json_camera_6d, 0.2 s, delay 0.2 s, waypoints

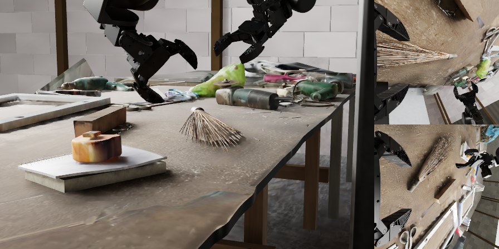R 117 -199 1689, -66 64 -38, -67 -28 69, 101. L -18 -96 1342, 52 41 75, 70 -71 -9, 102. Camera 243, 0 -99 -16
{"right": {"position": [0.117, -0.199, 1.689], "rotation": [-0.336, -0.711, -0.617, -0.668, -0.282, 0.689], "gripper": 0.101}, "left": {"position": [-0.018, -0.096, 1.342], "rotation": [-0.492, -0.575, 0.654, 0.700, -0.708, -0.095], "gripper": 0.102}}

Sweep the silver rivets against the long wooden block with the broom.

{"done": true}
